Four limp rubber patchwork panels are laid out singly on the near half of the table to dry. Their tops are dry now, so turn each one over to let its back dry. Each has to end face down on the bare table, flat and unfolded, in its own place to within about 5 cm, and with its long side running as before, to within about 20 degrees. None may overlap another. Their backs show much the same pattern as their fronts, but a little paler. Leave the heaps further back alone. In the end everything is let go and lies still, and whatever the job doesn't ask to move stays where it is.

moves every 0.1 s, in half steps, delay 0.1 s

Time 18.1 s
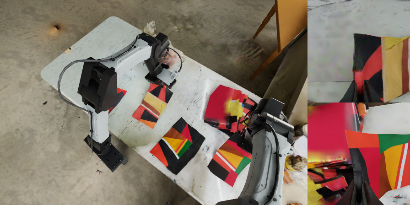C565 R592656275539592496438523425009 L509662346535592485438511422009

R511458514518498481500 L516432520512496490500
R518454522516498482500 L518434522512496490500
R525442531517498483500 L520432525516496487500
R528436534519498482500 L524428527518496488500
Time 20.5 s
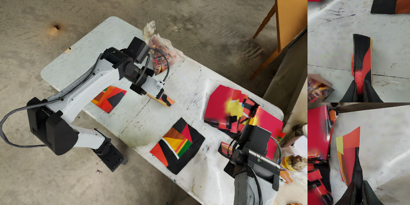C565 R576654255543590501442528424009 L498647329551586507448537423009

R484528477510500490500 L478544469506494495500
R483534475510500490500 L478544469508492494500
R484536480508500491500 L480540472506492495500
R484538480510500490500 L479544471506492495500
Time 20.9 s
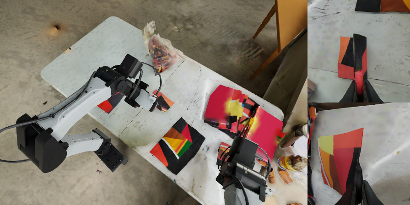C565 R570662248542591499442526423009 L492656320552585508450538422009

R484538480513500487500 L480546472506492495500
R492526486513502487500 L486538483505494496500
R494520489514502489500 L486532483503494497500
R499514496514502489500 L487526487505494496500
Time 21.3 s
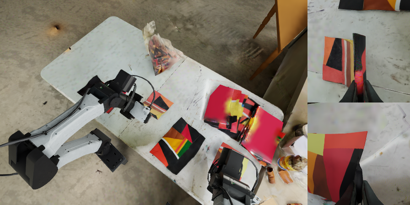C565 R566670242542591499443525422009 L487664313553584510453539421009

R494518492511500488500 L484528480503492497500
R499508498511500488500 L487518487503494497500
R501502502511502488500 L492512493503494497500
R503500503512502490500 L493514495
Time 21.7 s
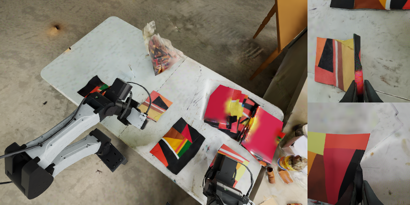C565 R563675239542591499444526422009 L484668308554583511455540421009

R501500502512502490500 L491516492
R503500500511502491500 L493512495
R504498502511502491500 L495510497
R503498503510502490500 L493510495
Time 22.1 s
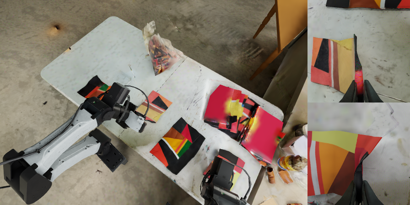C565 R562676237543590500444527422009 L482669306555583512456541421009

R503498503510502490500 L492512493
R503498503508502491500 L492512493
R507496505509502492500 L495510497
R509494508509502492500 L497508500
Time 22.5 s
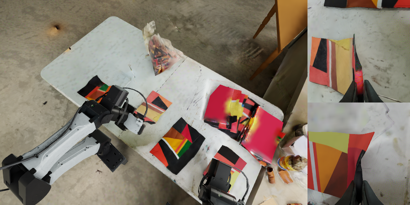C565 R560678235543590500444527422009 L481670305556582513456543421009

R510492510509502492500 L498506501
R510492510509502492500 L498506501
R509492511509502492500 L498506504
R509492511509502492500 L498504504
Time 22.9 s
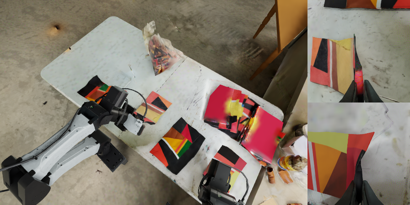C565 R560678235543590501444528422009 L481670304556582514456543421009

R510492510509502492500 L498504504
R508494507505500493500 L498502504
R505496503 L498500504
L498500504
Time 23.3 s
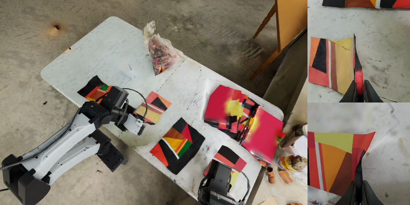C565 R561677236546589504444532424009 L481671304555582513456542420009

hold
hold
hold
hold
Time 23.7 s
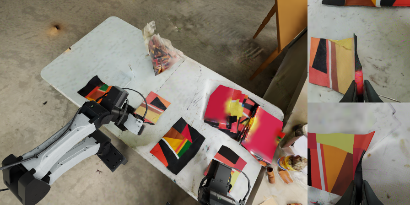C565 R562676237547588504444533424009 L481671305554583514457542420009

hold
R491518489491500508500 L492524486489500509500
R484534480483500514500 L480546472478500515500
R484536480483500514500 L479550471478500515500
R481540479484500515500 L478556466478500515500
R479538481487500516500 L482550471483502511500
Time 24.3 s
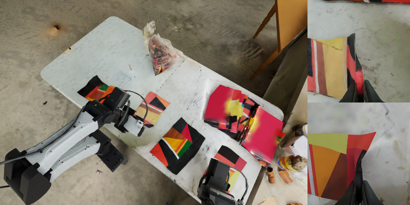C565 R561680235545590498444527422009 L479677302550587507454533417009

R477542480485500517500 L483548473485500510500
R475542479485500517500 L488536482489500506500
R474546477488500517500 L494528489
R476552476488500517500 L498524494
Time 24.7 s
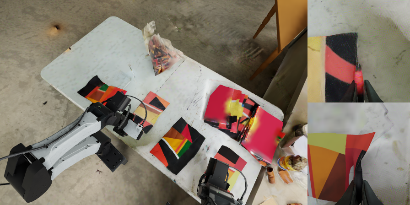C565 R561681235545589497444526421009 L476684298545589500453524415009

R473554476489500519500 L498526494
R472558474489500519500 L499522496
R470562473489502519500 L500520497
R470564473489502519500 L502518496
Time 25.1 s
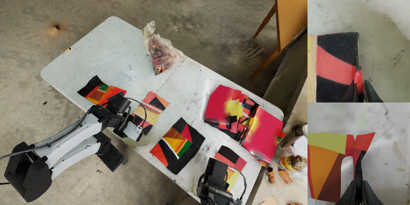C565 R561681235545589497444526421009 L476687297544590500453523415009

R470566475489502519500 L502518496
R470566473491502520500 L500516497
R470564473489502522500 L500510497
R470564473489502522500 L502506499
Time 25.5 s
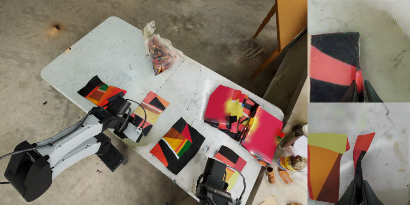C565 R561681235547588497445527421009 L476690297545589500453524415009

R470564473489502522500
R470564473489502522500
R470564473489502522500
R470564473489502522500 L499502496
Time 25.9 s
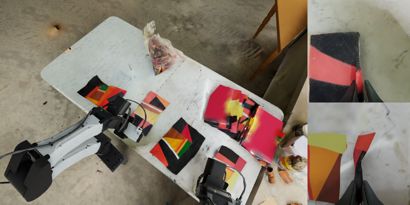C565 R561681235547588497445527421009 L476690297545589500453524415009

R470564473489502522500 L499502496
R470564473490502523500
R469564471490502523500
R467564472489502524500
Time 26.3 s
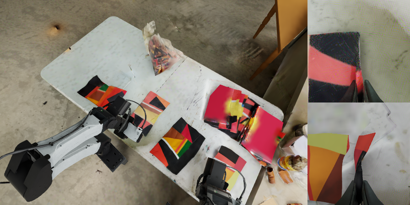C565 R562681235547588498445527421009 L476690297545589500453524415009

R467564472489502524500
R467562472489502524500
R467562472489502524500
R500500500500500500500 L500500500
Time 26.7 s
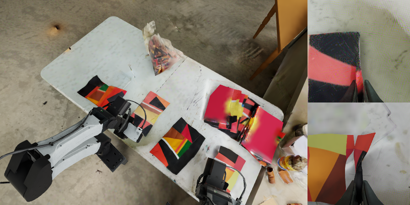C565 R562681235548588498445528421009 L476690297545589500453524415009

hold
R497498497
R497502497
R497504497497500505500
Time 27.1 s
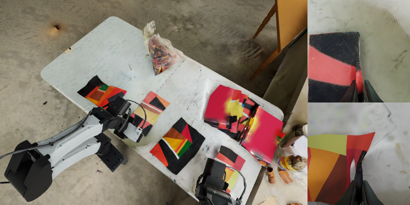C565 R562681235548587498446528421009 L476690297545589500453524415009

R497506497
R497506497
R497506497
R496506498
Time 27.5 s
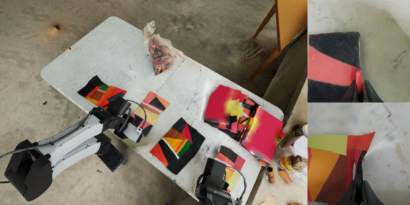C565 R562681235549587498446528421009 L476691297545589500453523415009

R489494496505502506500
R482480494513502510500
R478486489512502511500
R477498485504502512500
R477514480497502512500
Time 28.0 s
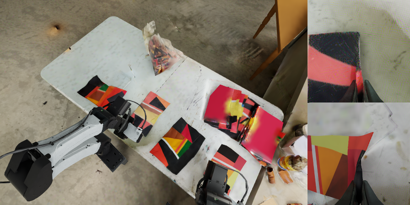C565 R561677235549587503446533423009 L476691297545589499453523415009

R477520480494500512500
R478520479494500512500
R478518482496500511500
R480514485496500511500
